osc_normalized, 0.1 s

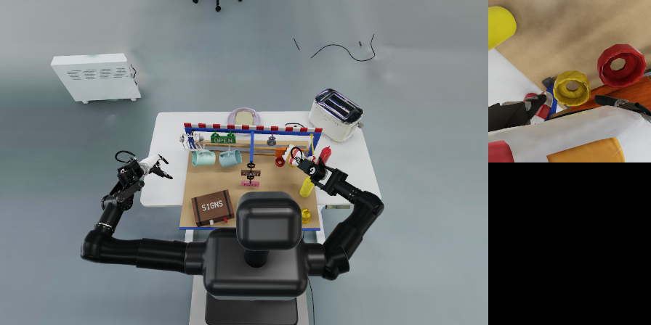R 524 -197 141, 19 -17 -97, 56 83 -3, 55, tips -46 109 189, -50 188 198, -51 123 149, -71 125 142, -93 128 136. L 382 373 270, 4 -73 -68, 85 38 -37, 90, tips -1 110 174, -4 222 177, 17 140 131, 32 150 122, 53 158 115. Camera -172 33 1299, 51 1 -86, 3 -100 0

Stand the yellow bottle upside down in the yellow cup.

[-0.007, 0.006, 0.031, 0.000, 0.000, 0.000, -0.33, 0.000, 0.000, 0.000, 0.000, 0.000, 0.000, 0.000, 0.000, 0.000, 0.000, 0.000, 0.000, 0.000, 0.000, 0.000, 0.000, 0.000, 0.000, 0.000, 0.000, 0.000, -1.00, 0.000, 0.000, 0.000, 0.000, 0.000, 0.000, 0.000, 0.000, 0.000, 0.000, 0.000, 0.000, 0.000, 0.000, 0.000]
